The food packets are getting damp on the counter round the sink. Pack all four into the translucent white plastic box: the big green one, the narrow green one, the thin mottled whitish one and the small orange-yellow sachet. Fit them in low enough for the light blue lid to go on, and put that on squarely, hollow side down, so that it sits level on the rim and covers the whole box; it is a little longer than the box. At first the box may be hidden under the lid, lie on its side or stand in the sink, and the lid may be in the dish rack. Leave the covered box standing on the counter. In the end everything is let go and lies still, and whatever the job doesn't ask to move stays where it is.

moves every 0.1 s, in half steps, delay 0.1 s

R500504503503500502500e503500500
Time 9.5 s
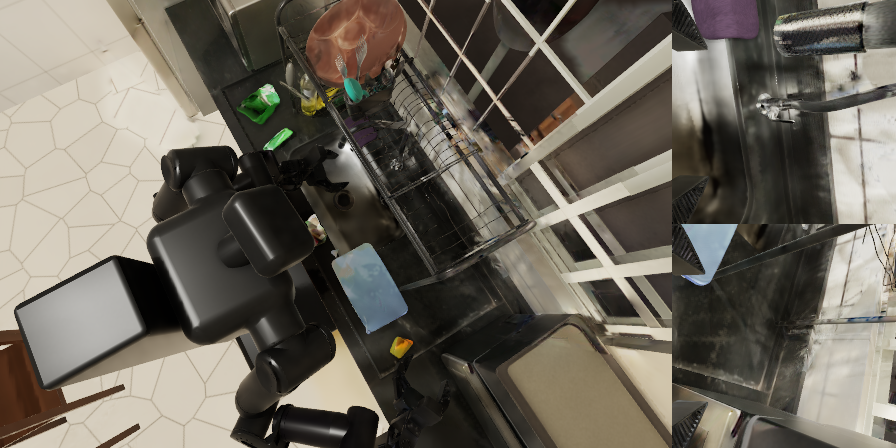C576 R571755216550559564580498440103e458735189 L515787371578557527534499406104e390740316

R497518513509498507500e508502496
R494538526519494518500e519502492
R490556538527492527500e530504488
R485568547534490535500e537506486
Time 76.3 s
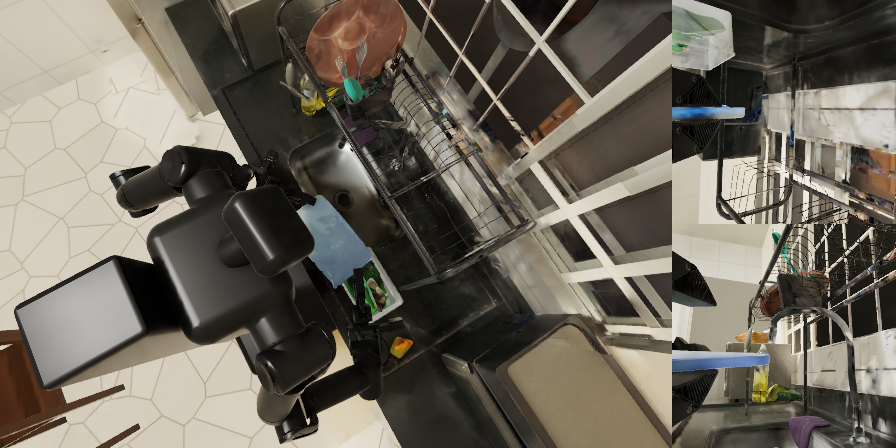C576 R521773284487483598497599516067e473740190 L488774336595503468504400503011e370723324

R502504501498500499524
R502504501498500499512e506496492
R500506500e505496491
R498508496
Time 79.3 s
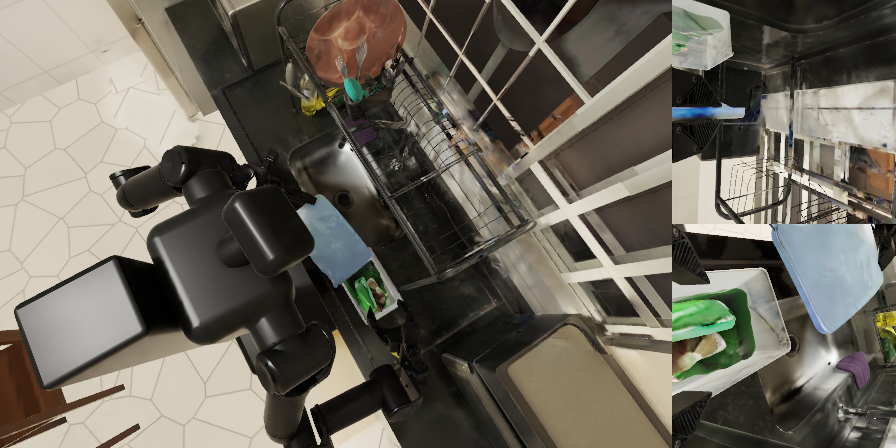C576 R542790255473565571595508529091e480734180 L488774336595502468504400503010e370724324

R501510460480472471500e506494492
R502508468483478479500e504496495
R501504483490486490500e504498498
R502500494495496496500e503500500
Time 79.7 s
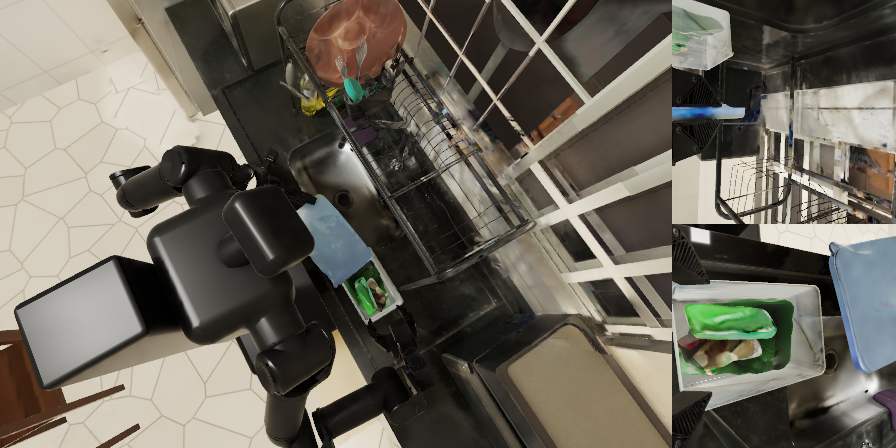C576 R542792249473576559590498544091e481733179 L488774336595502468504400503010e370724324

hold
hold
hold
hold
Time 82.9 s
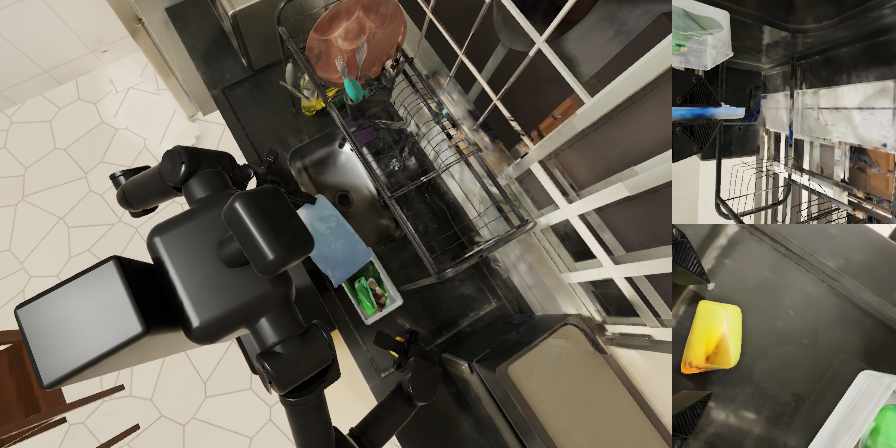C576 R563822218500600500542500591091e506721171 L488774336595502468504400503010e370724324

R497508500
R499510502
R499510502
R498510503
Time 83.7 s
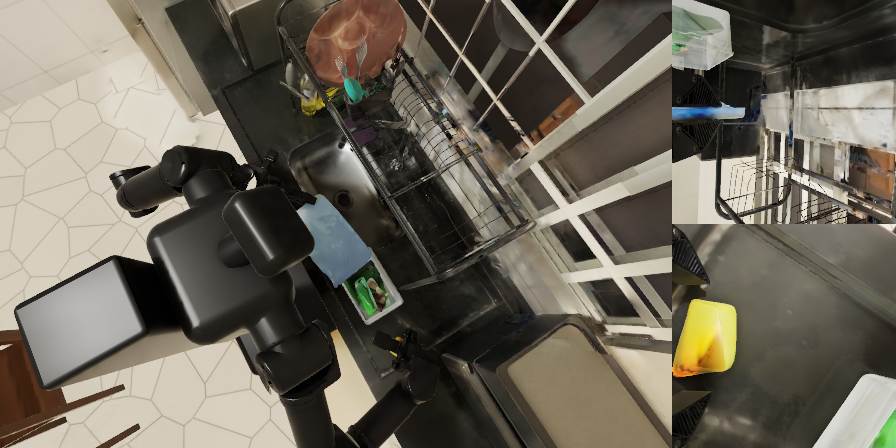C576 R562825217500600500542500591091e506722172 L488774336595502468504400503010e370724324

R498510503
R498508503
R498508503
R498510503
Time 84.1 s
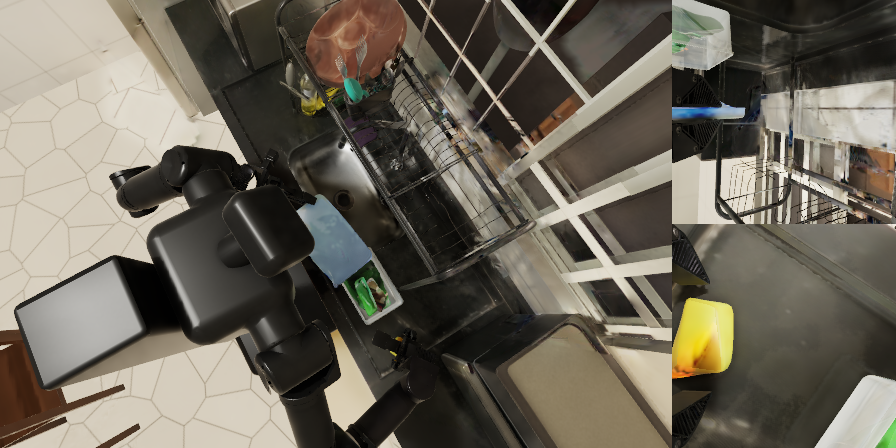C576 R562827217500600500542500591091e506723173 L488774336595502468504400503010e370724324

R496510502
R496510502
R497508500
R498508503
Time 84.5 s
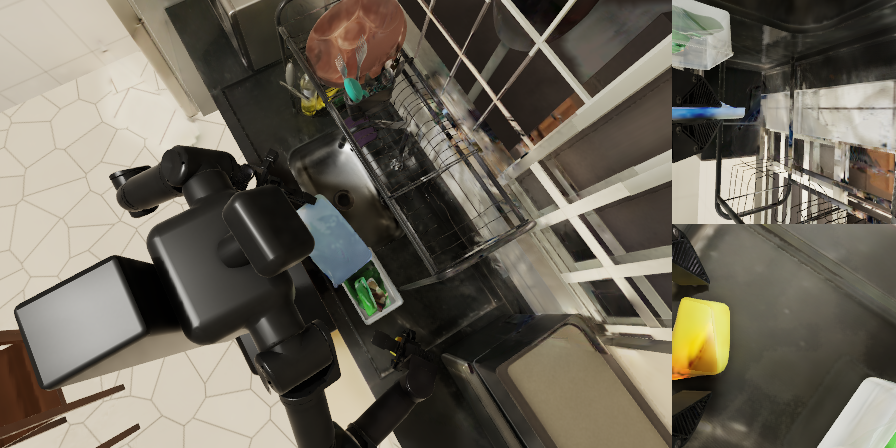C576 R562828217500600500542500591091e506723173 L488774336595502468504400503010e370724324

R499510502
R498510503
R499510502
R499510504
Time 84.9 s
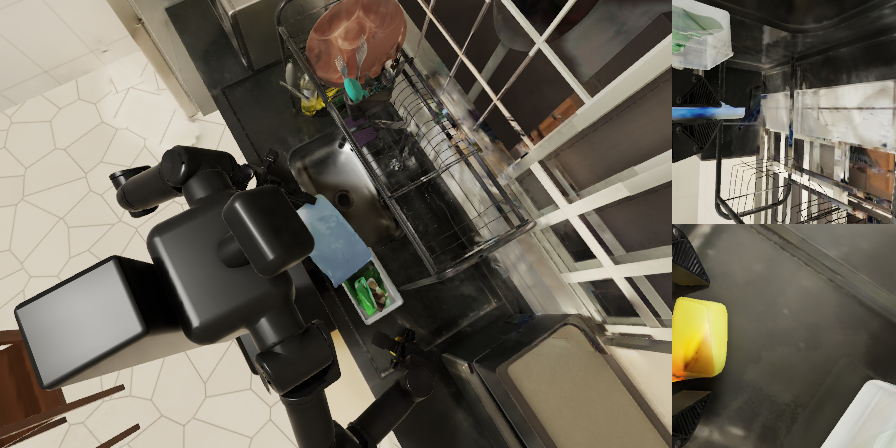C576 R562830217500600500542500591091e506724174 L488774336595502468504400503010e370724324

R498510503
R498508503
R500500500
hold
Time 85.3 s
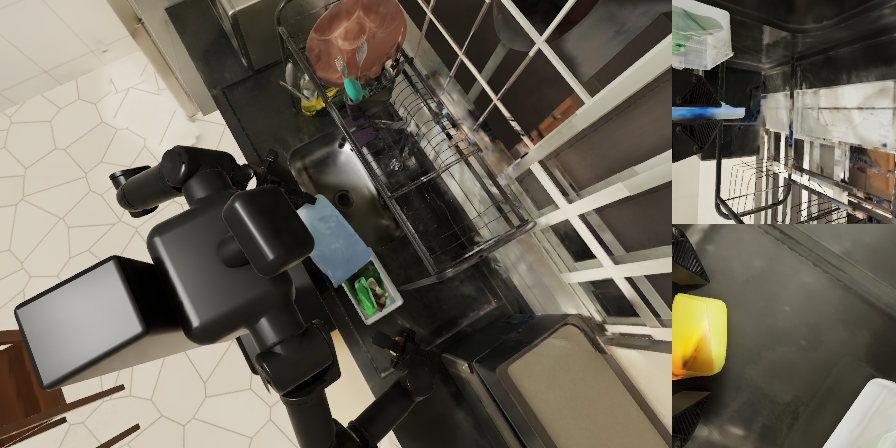C576 R562830218500600500542500591092e506724174 L488774336595502468504400503010e370724324

hold
hold
R501496498500500500490
R501492498500500500490
R501488498498500499481
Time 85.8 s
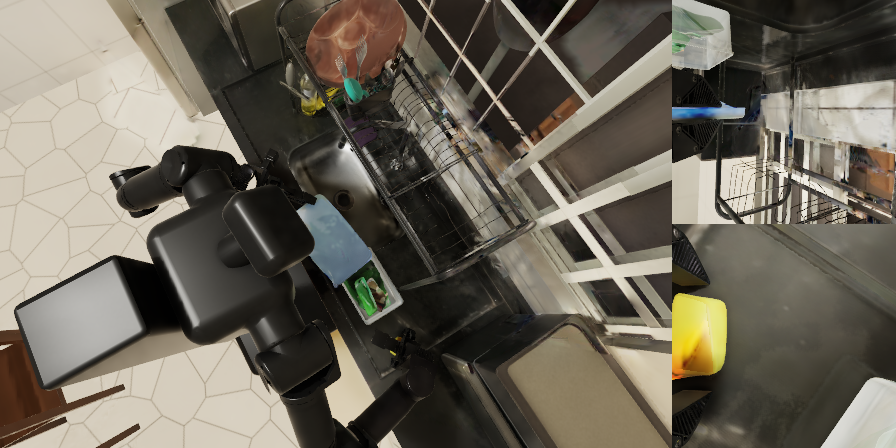C576 R562829218500600500542500591086e506724174 L488774336595502468504400503010e370724324

R498490499500500500485
R498494499500500500460
R498500499500500500460
R496500499500500500460
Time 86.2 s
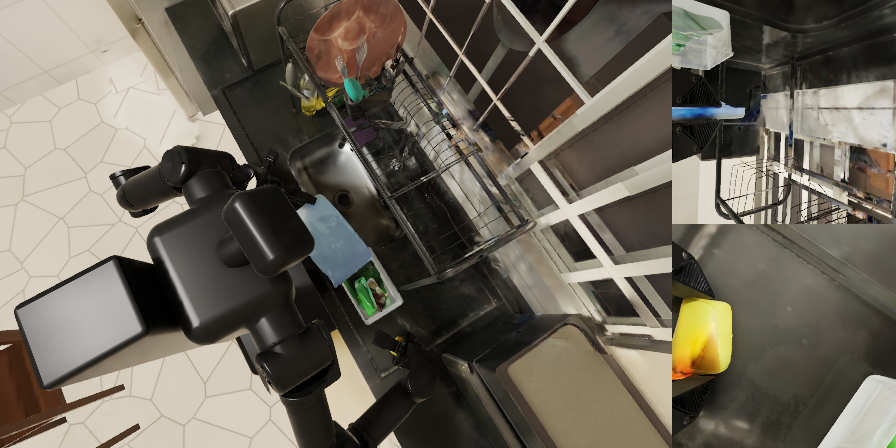C576 R562828218500600500542500591070e506723173 L488774336595502468504400503010e370724324

R497500500500500500460
R497500500500500500460
R500484500
R500470500
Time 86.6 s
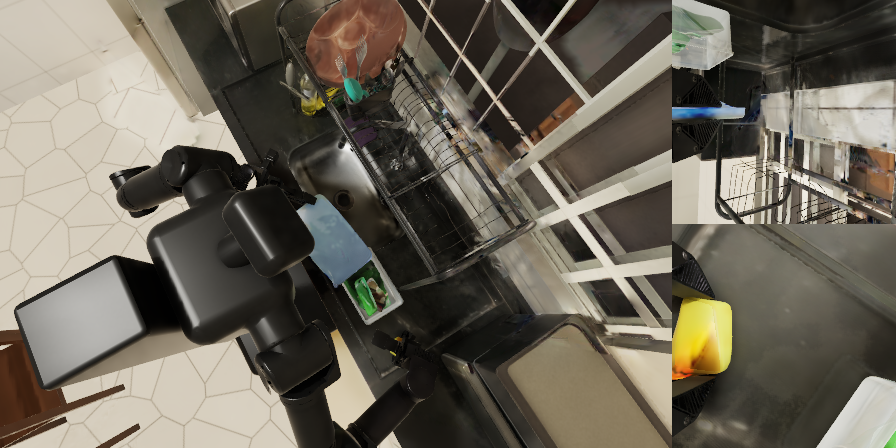C576 R562827218500600500542500591070e505722172 L488774336595502468504400503010e370724324

R503434500
R501408498
R504394498
R501394496
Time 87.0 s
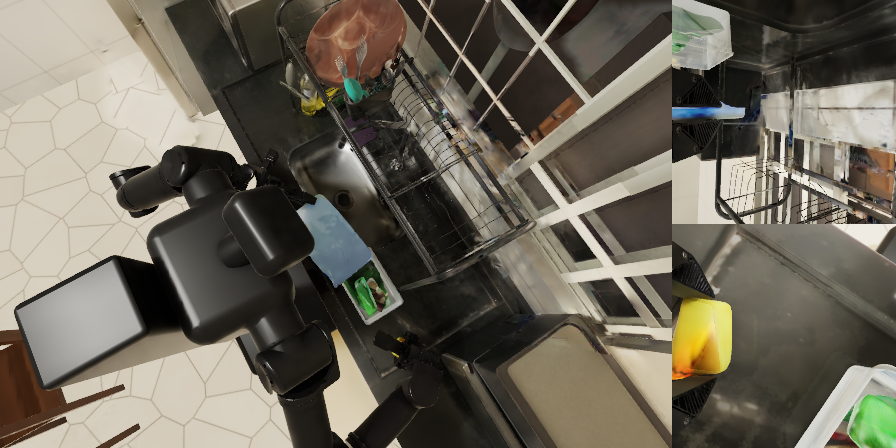C576 R562811218499600500542500591070e504717168 L488773336595502468504400503010e370724324

R502436497
R502480497
hold
hold
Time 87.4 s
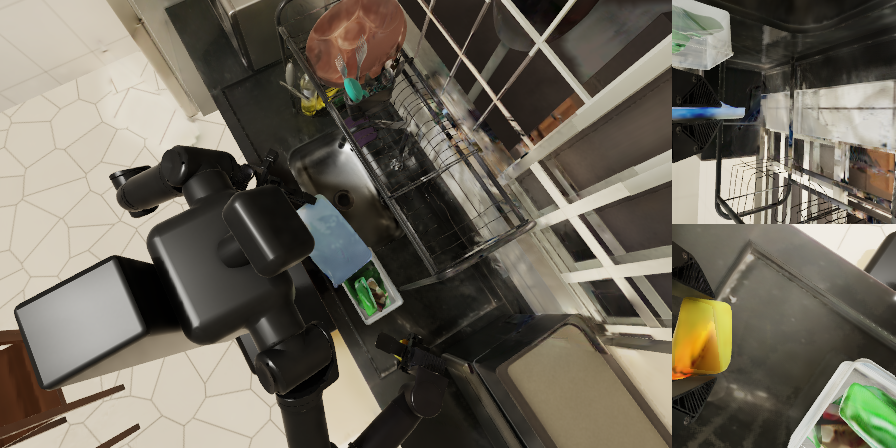C576 R562803218500600500542500591070e504713165 L488773336595502468504400503010e370724324

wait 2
R494498521501488498490e502506504
R479494571503460493490e513518516
R460486630504428485490e525532530
R449474664505406478490e537538540
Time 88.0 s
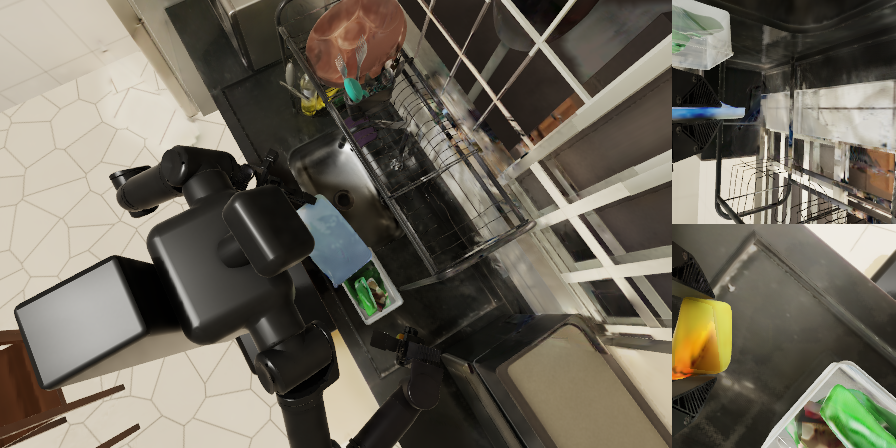C576 R558802229505600501516499599070e506716168 L488773336595502468504400503010e370724324

R447464662506400474490e542536547
R456462632504414473490e539530541
R473470586503444480490e528518530
R488484541502476491490e514508514
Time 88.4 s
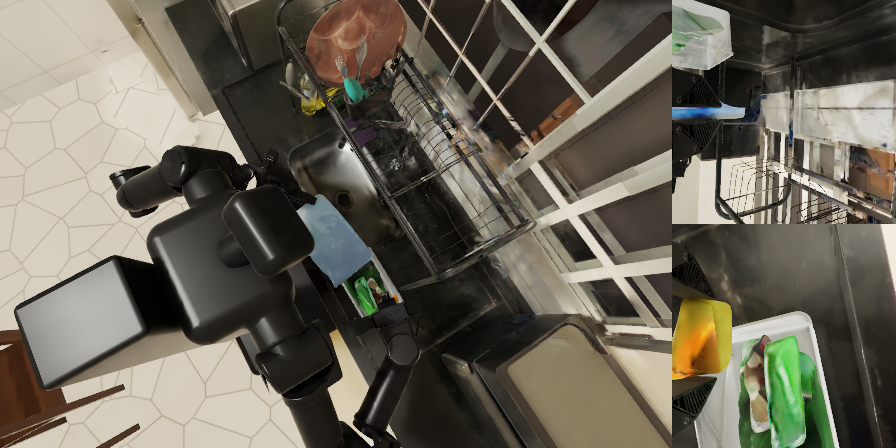C576 R550796254520598510459499591070e512721174 L488773336595502468504400503010e370724324

R497496513
hold
hold
hold
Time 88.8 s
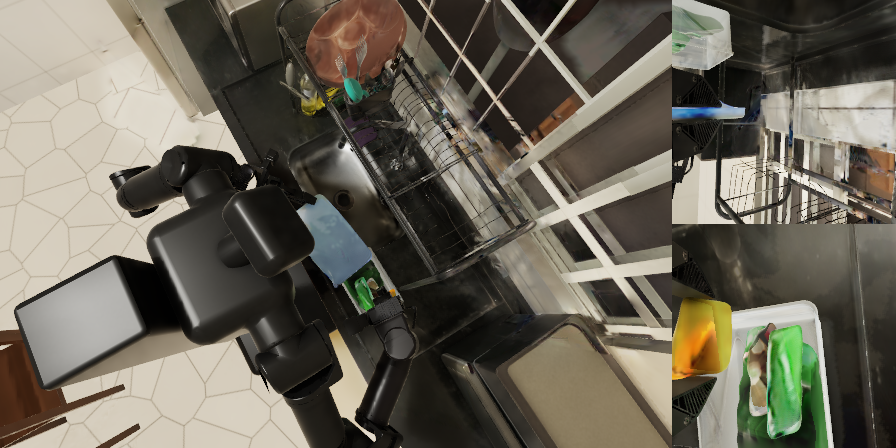C576 R550795255521597510457500590070e514723177 L488773336595502468504400503010e370724324

R493502531506488502490e510510516
R481506582515466504490e528526542
R478504595516460505490e534528550
R489498555509478502490e523514532
R502498517
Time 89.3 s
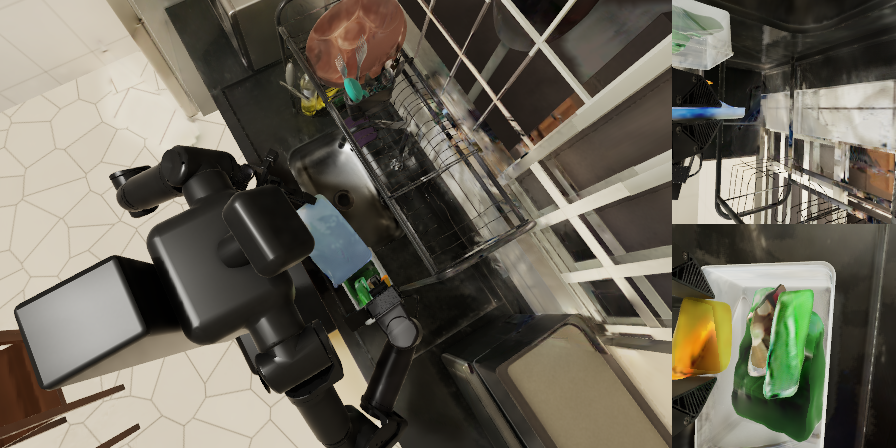C576 R546796269515596522439492579070e517726182 L488773336595502468504400503010e370724324

hold
hold
hold
R499508502
R499516502
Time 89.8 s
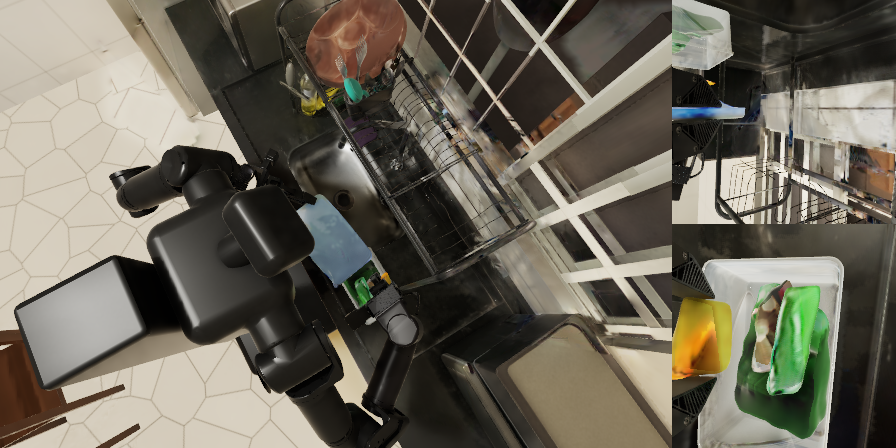C576 R546796269516596522439492579070e518726183 L488773336595502468504400503010e370724324

R497524500
R496530499
R496532499
R496532499
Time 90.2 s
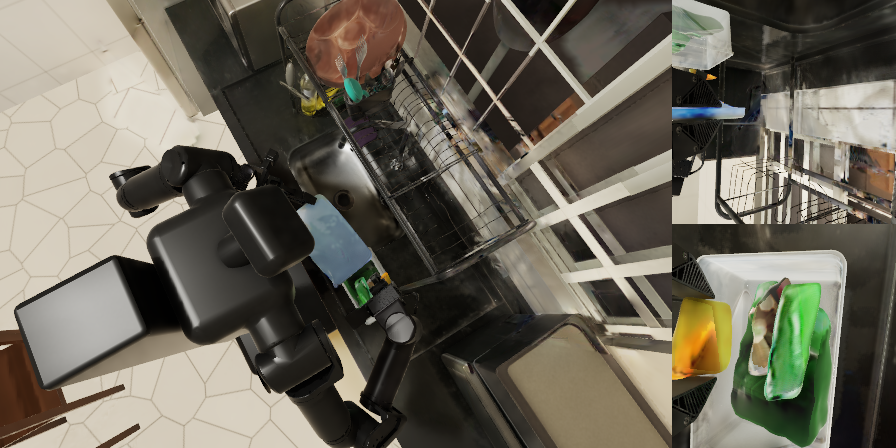C576 R547801269516596522439492579070e517728184 L488773336595502468504400503010e370724324

R496532499
R494530498
R494530498
R496532499
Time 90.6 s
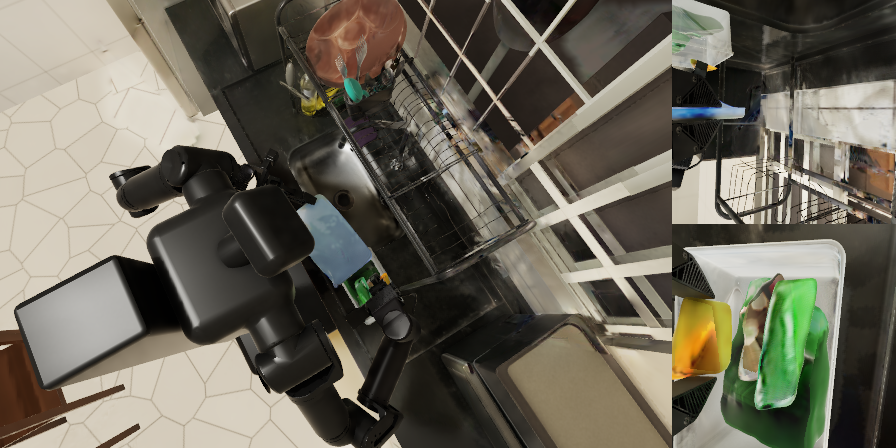C576 R547807269516596522439492579070e515729185 L488773336595502468504400503010e370724324

R494526501
R493526499
R496526499
R497528498
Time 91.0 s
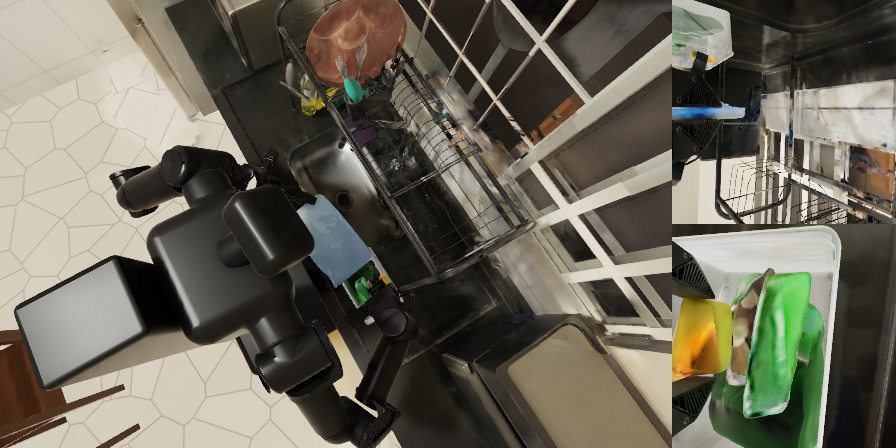C576 R546812269516596522439492579070e514731186 L488773336595502468504400503010e370724324

R498528499
R498518499500500503514
R497508500500500503511
R498500499500500500509
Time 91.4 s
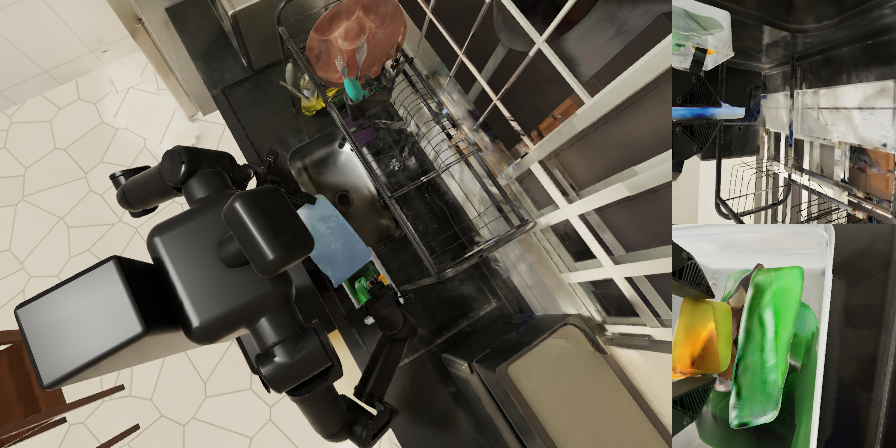C576 R546815269515596522439491579077e514731186 L488773336595502468504400503010e370724324

hold
hold
hold
hold
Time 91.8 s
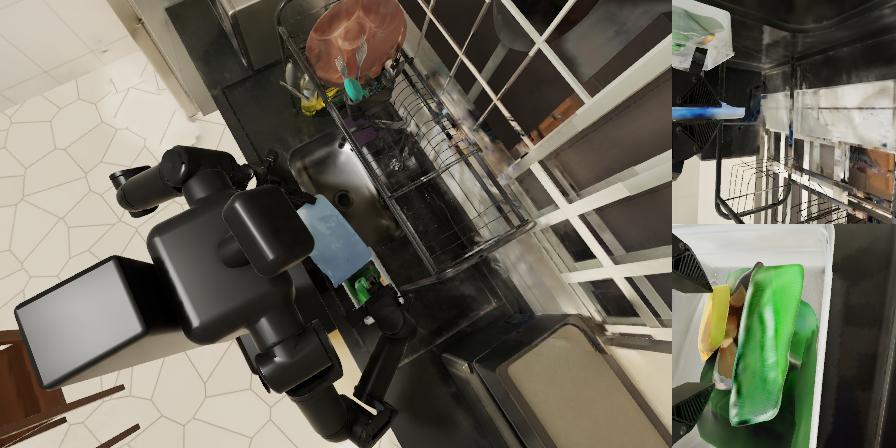C576 R546815270515596522439491579080e514731186 L488773336595502468504400503010e370724324

R500484497
R500468497
R501440498
R499420494
R502404484
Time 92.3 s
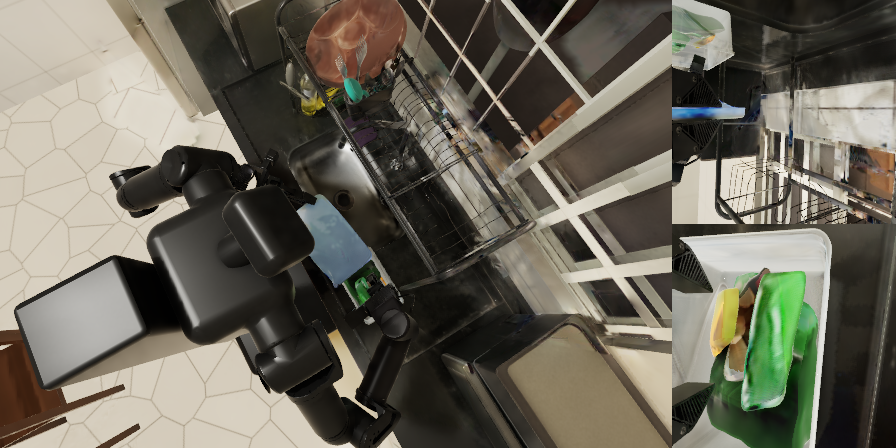C576 R545805269514597522439491579080e515728183 L488773336595502468504400503010e370724324

R504398473
R508438481
R506480492
hold
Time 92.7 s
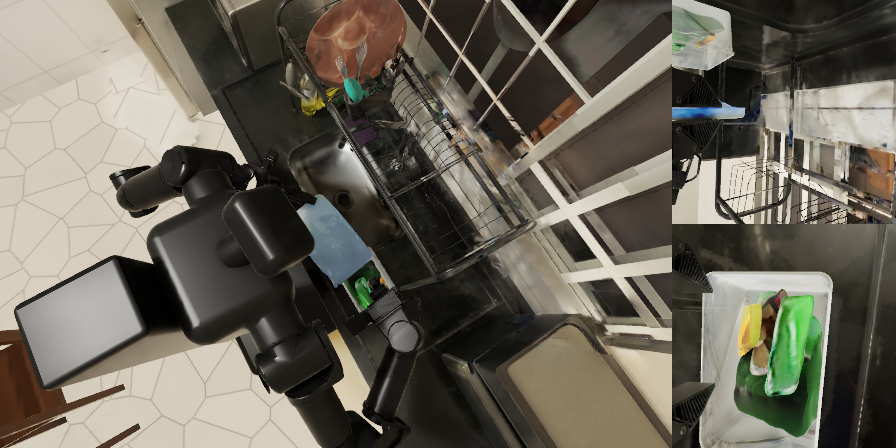C576 R545792265515596522439491579080e518723179 L488773336595502468504400503010e370724324

hold
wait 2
R504502495499504502500e498500499
R507506482498512509500e497500498
R512514466498522519500e492500494
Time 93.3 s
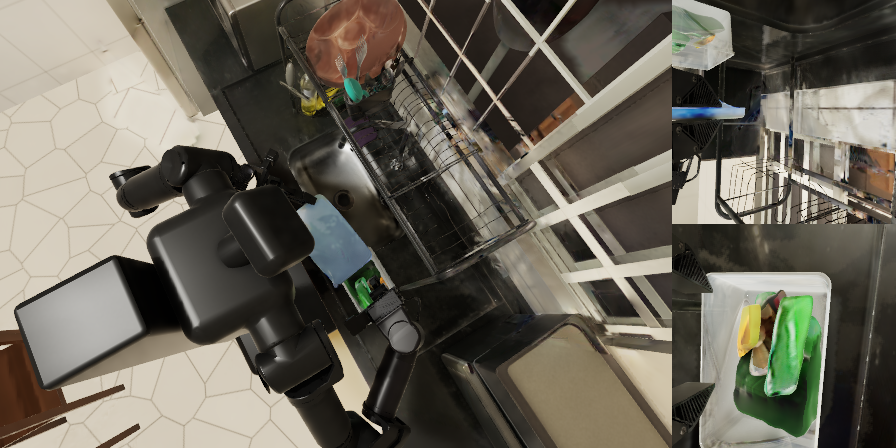C576 R546792264513597521442490581080e517722179 L488773336595502468504400503010e370724324

R518518448497532526500e486500492
R524518435497542533500e483500489
R525514428498550537500e480500489
R528508423502556540500e477500487
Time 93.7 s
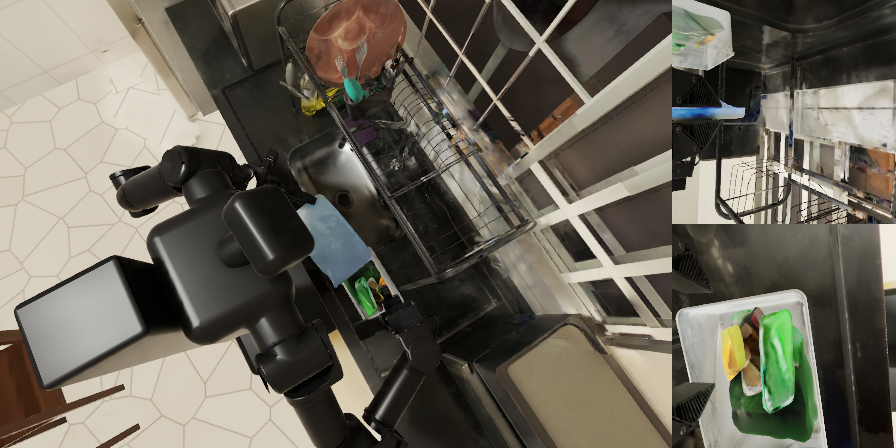C576 R549795253496598518469481593080e515722177 L488773336595502468504400503010e370724324

R528500420508560542500e474498484
R533494417512562540500e475496483
R533488417513560536500e475496483
R532484421513556531500e476496486
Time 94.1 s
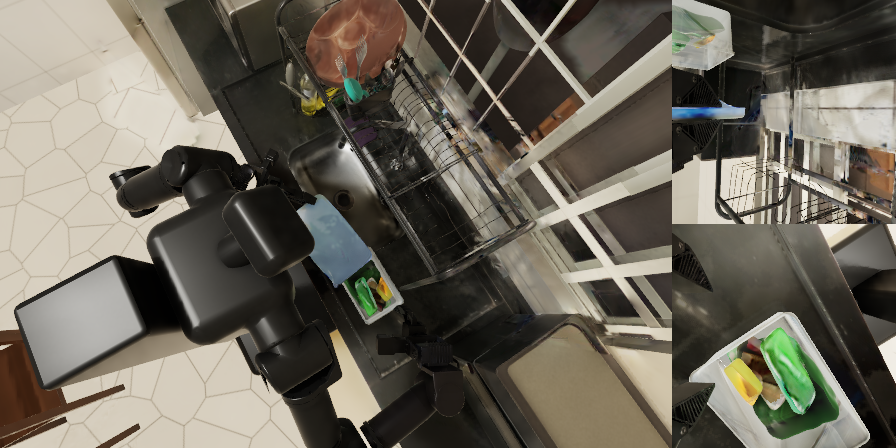C576 R555793237479593531516471595080e510721174 L488773336595502468504400503010e370724324

R532480428514552527500e479496488
R528480436514546521500e483496489
R522486451512534514500e486498492
R511494468508520509500e493500497
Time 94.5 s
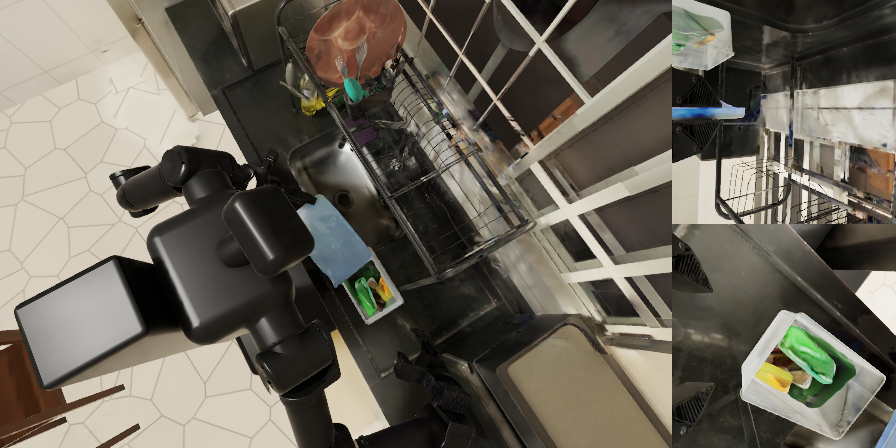C576 R561788225477585547548468582080e507720171 L488773336595502468504400503010e370724324

R503498487503508505500e497500500
hold
hold
hold
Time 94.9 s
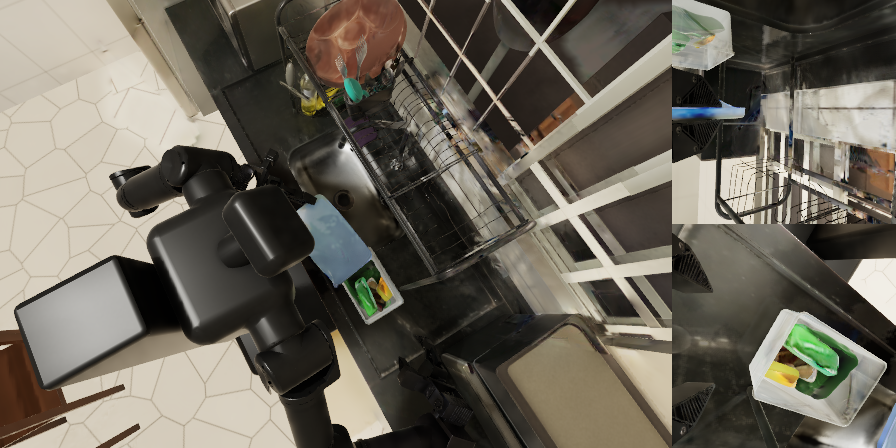C576 R561788223477584549551467579080e506720171 L488773336595502468504400503010e370724324

hold
L506504492
L515506484
L531512471498504499490
L543514462498508496490e523528513
L548516459498508496490e529530515
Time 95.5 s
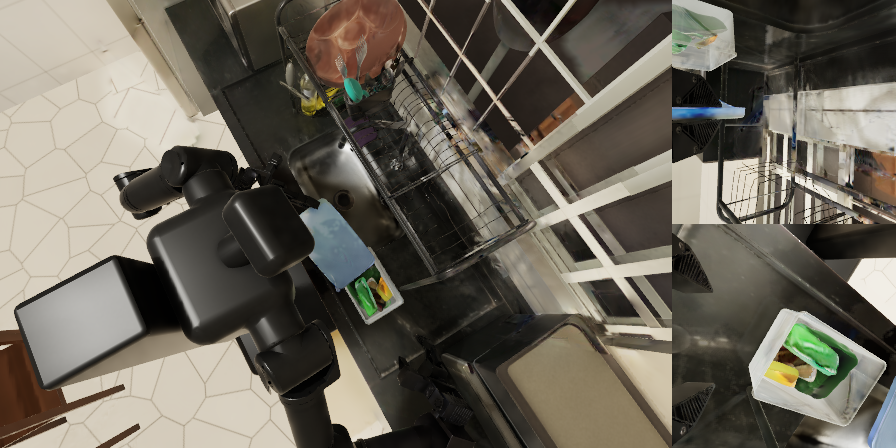C576 R561788223477584549551467579080e506720171 L493776331594501466503400504010e373727324

L548518456498508496490
L549518457498508496490
L550518460498506496490
L550520463500506497490
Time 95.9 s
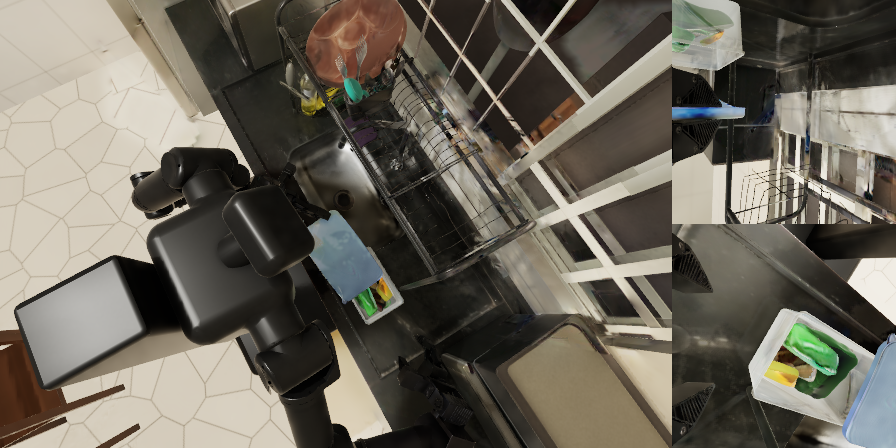C576 R561788223477584549551467579080e506720171 L502780323592499461501400505010e379733326

L550522460498506499490e536528513
L550520463497506498490e537528517
L547522461498506496490
L549526465500506497490
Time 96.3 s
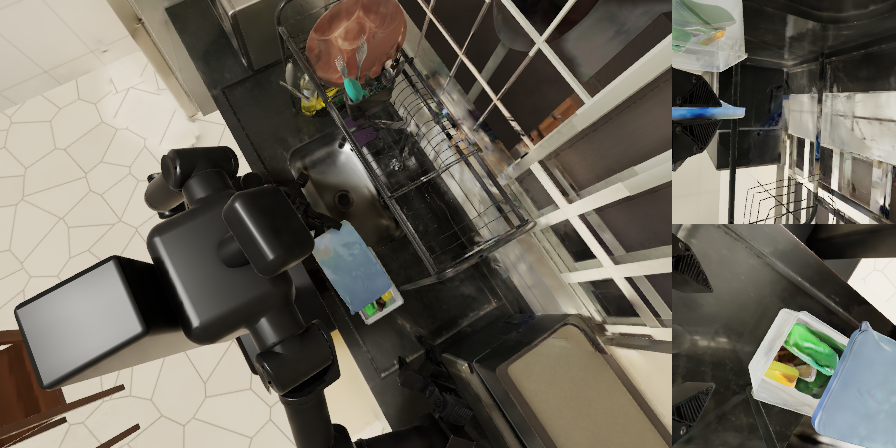C576 R561788223477584549551467579080e506720171 L511785315591498458500400506010e386739326

L550524463
L547522466500504497490
L541518471e536520519
L535516479497502498490e530514527
